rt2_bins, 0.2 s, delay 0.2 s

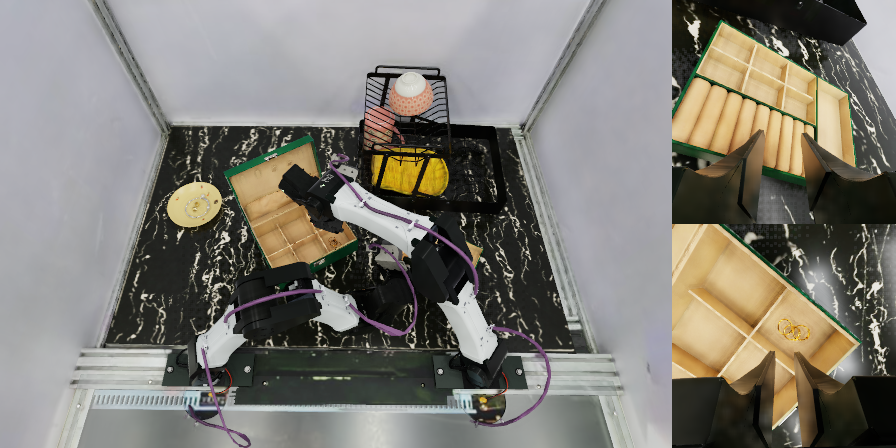R 333 30 101, 51 -14 -85, -34 -94 -4, 16. L 244 -179 63, 88 -45 -15, -32 -79 52, 30. Camera -164 4 951, 50 2 -86, 1 -100 -1

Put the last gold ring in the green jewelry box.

0 129 128 142 126 123 128 175 128 128 128 127 128 128 163
